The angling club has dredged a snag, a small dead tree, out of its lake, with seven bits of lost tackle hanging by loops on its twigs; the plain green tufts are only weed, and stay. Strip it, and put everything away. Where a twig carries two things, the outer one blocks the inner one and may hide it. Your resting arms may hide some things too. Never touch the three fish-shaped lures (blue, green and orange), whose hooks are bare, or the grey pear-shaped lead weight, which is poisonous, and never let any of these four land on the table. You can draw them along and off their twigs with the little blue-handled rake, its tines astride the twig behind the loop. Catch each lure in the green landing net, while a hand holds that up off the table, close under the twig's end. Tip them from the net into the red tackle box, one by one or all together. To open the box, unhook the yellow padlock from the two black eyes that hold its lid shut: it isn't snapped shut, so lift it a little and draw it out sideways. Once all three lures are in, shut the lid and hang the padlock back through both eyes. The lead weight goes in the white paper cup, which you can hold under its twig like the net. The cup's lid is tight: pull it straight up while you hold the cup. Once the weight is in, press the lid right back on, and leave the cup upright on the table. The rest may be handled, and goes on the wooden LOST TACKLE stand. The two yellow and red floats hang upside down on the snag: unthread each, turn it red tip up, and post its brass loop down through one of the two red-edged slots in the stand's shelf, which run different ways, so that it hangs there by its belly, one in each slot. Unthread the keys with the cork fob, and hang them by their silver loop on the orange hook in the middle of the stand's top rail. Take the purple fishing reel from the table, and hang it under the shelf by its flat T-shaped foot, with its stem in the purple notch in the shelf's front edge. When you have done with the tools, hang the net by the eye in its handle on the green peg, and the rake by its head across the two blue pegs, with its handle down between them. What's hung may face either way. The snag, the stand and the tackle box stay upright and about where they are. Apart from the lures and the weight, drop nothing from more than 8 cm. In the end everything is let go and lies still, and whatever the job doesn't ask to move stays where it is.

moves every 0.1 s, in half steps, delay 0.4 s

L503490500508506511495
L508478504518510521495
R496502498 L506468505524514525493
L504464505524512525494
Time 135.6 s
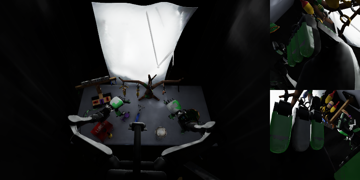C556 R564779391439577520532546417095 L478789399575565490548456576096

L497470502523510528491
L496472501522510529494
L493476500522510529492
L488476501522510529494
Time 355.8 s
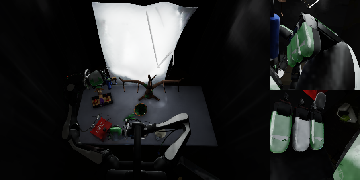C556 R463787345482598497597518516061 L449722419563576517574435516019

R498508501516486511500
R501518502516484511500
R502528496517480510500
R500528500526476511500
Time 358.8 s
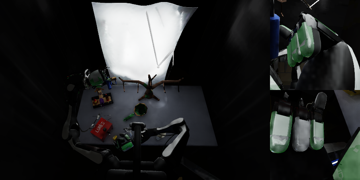C556 R462809340443572538558503581059 L449722419563576517574435516019

R492510509
R484520515
R481524514
R484520512
R486514508
R488512507
R489512506
R489512506
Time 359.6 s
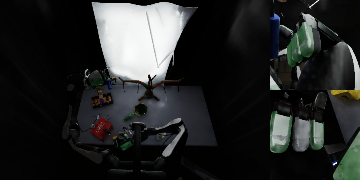C556 R460812343443572539558502581059 L449722419563576517574435516019

R489512506
R491510504
R494506502
R498502501
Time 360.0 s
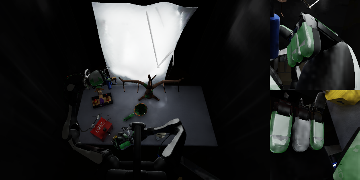C556 R458815344443572539558502581059 L449722419563576517574435516019

hold
hold
hold
R500500500500498500460
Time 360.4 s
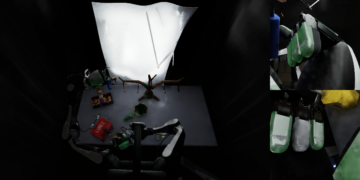C556 R457816345443572539558503581059 L449722419563576517574435516019

R500500500500498500460
R500498500500500500460
R500500500500500500470
R500500500500500500470
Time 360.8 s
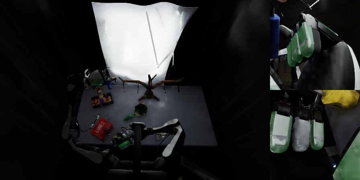C556 R457816345442572538558503582053 L449722419563576517574435516019

R500500500500500500470
hold
hold
hold
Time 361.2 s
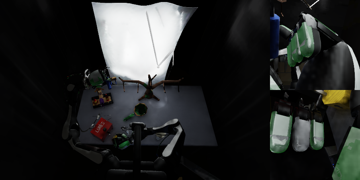C556 R457816345442572538557503582034 L449722419563576517574435516019

hold
R492480496
R485462494500496500490
R465450484501490502490
R452452476504486502490
R456468481504490502490
R464478485502494503490
R474488492
R483494498
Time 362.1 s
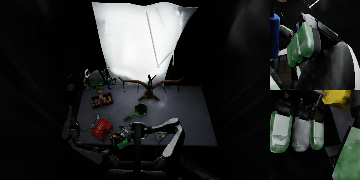C556 R453811344442573537555502583034 L449722419563576517574435516019

R485496504
R486498508
R484498509
R485498506
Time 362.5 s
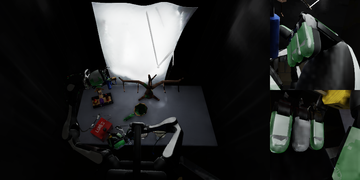C556 R447808342440572535552502585034 L449722419563576517574435516019

R490498503
R494498499
R497498500
R499498498
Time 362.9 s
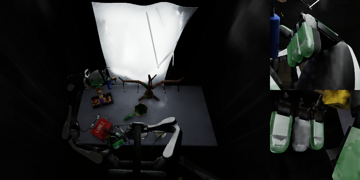C556 R445807344440572535552501585034 L449722419563576517574435516019

hold
R500496500
R500494500
R498494501
R499494498
R499494498
R500496497
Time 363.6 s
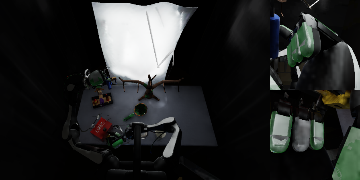C556 R444807344440572535552501585034 L449722419563576517574435516019

R499496498
R499496498
R499496498
R500496497
R500496497
hold
R499498496
R498498497
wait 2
R503498500
R502500503
R505500506
R507500510
R507500510
R509502516
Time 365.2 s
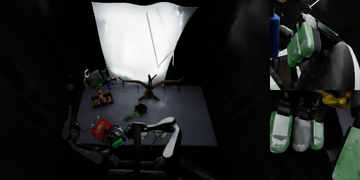C556 R444807344440572535552502585034 L449722419563576517574435516019

R509502518
R508502517
R510504520
R512504523
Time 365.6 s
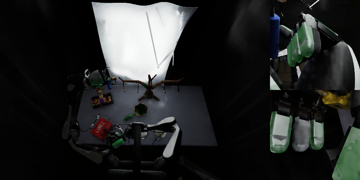C556 R444806344439572534551502586034 L449722419563576517574435516019

R511504524
R509506526
R509506526
R500500500500500500490
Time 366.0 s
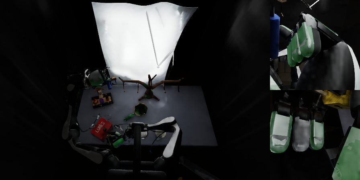C556 R445806344438572533550503587034 L449722419563576517574435516019

hold
hold
R501500504
R497502500
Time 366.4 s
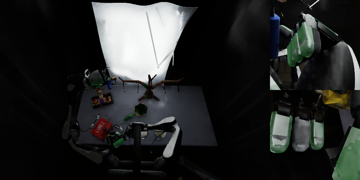C556 R445806344438571532549504587034 L449722419563576517574435516019

R493504498502504499490
R489508496503506498490
R489512498504506495490
R491508494
R499504498
R502500499
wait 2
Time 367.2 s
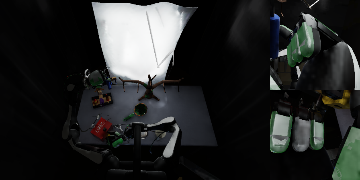C556 R444807345441572536552501585034 L449722419563576517574435516019

hold
hold
R503500500
R502500503
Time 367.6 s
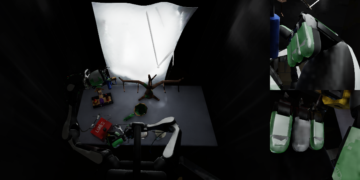C556 R444807345441572535552501585034 L449722419563576517574435516019

R502500503
R504502505
R507502510
R512504516
R510504517
R510504517
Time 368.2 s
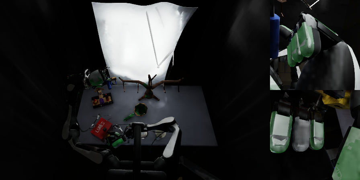C556 R444807344440572535551501586034 L449722419563576517574435515019

R510502517
R509502516
R507502512
R503500510
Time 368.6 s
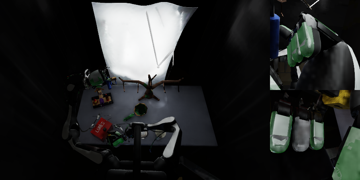C556 R445807346440572534551501586034 L449722419563576517574435515019

R502500506
R502500506
R502500506
R502500506
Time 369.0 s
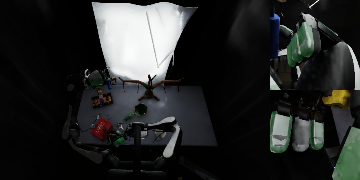C556 R446808347440572534551501586034 L449722419563576517574435516019

R502500506
R501500504
hold
hold
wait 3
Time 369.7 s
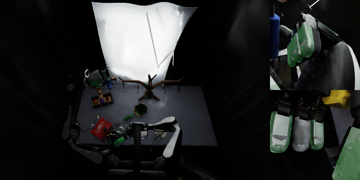C556 R446808347440572535551501586034 L449722419563576517574435516019

R500502503
R499502506
R499506506
R498506501
R500506500
R500504497
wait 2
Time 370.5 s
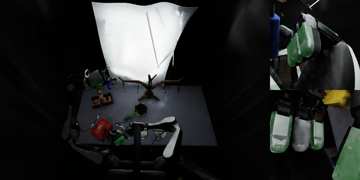C556 R447808349441572536552500585034 L449722419563576517574435516019

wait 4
R499502498500500500526
R499500498500500500526
R499500498500500500522
R499500498500500500513
R499500498500500500509
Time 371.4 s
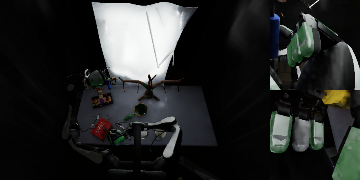C556 R447809349441572535552501586034 L449722419563576517574435515019

R499500498500500500506
R499500498500500500505
R500500500500500500505
R500500500500500500505
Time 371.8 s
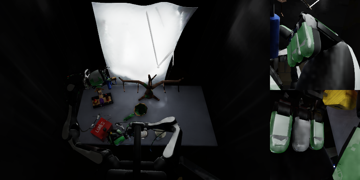C556 R447809349441572535552501586048 L449722419563576517574435515019

R502500499500500500505
R500500500500500500505
R500500500500500500505
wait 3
R513484490 L508528504512494506490
R525468484 L518556507522488513490
R524470485 L513558498510490513490
R528468487 L508556491510488513490
R532462486 L507552500521484514490
R551458484490506500500 L508560494516484515490
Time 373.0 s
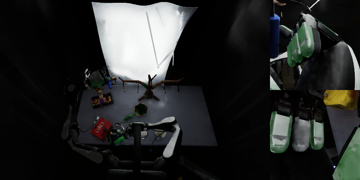C556 R447808348441572536552501585049 L451723421561575525575435512019

R567460489480512497500 L509554488514486515490
R562472499480512497500 L506536491510488510490
R567478499479514496500 L503536490511488512490
R574480495474518495500 L504536495516486515490
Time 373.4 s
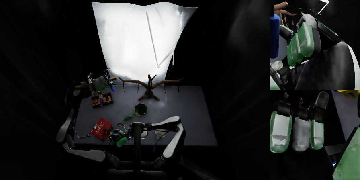C556 R453802345441573535552502585049 L453733421550576541580441511019

R555484494479512496500 L504532492508490511490
R556484495479512496500 L507532490508490511490
R565482493474516495500 L505532496516486515490
R575478486466518495500 L508544491516486518490
